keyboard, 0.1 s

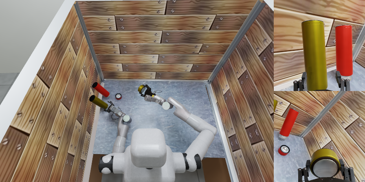R 28 985 672, -74 12 66, 42 -69 59, 66. L -311 1188 633, -81 6 58, 55 -25 80, 69. Camera 1302, -2 83 56, 100 2 0

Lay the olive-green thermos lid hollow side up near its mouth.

R> a13 r3 s3 k1 q2 j5 x25 L> d11 r15 s3 i2 e7 l3
